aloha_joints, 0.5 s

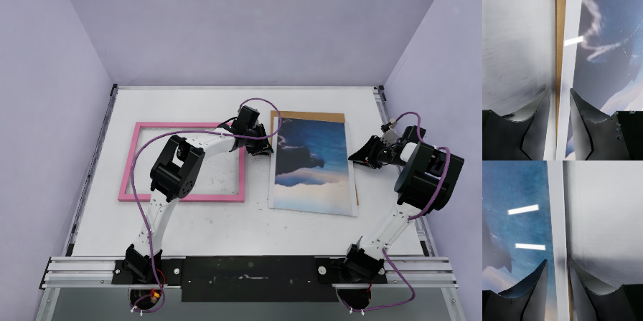R joints -29 115 66 -18 -46 0, 392 -391 23, 60 48 -64, -10 -75 -65, 21. L joints -35 133 97 -12 17 -47, 426 -79 21, 36 -60 -72, -3 -77 63, 19. Camera -156 28 934, 51 0 -86, 0 -100 0
[-0.615, 2.315, 1.687, -0.202, 0.290, -0.829, 0.21, -0.512, 1.999, 1.151, -0.306, -0.798, 0.000, 0.23]

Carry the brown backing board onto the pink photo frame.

[-0.650, 2.337, 1.694, -0.162, 0.310, -0.839, 0.15, -0.476, 2.002, 1.143, -0.385, -0.804, 0.016, 0.15]
